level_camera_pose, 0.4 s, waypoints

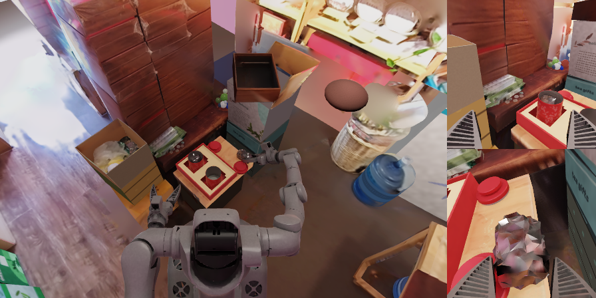R 185 1344 857, -63 68 38, 72 31 63, 77. L -267 1107 535, 1 34 94, 100 -1 0, 119. Camera 1383, 1 82 57, 100 -1 0
R546836464437568538572531563077 L433777384501534594600499500119

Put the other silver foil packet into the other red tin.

R546836464437568538571531563064
